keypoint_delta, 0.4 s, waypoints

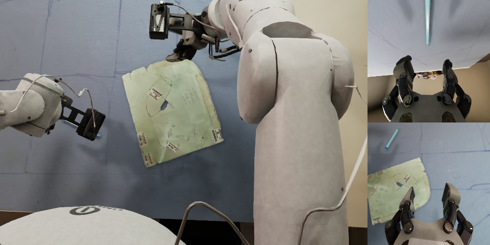R -185 769 375, -79 62 3, 4 1 100, 72. L -485 774 217, -39 90 17, -40 0 -92, 71. Camera 861, -19 96 22, 98 19 0

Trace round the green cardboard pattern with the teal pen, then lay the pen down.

done
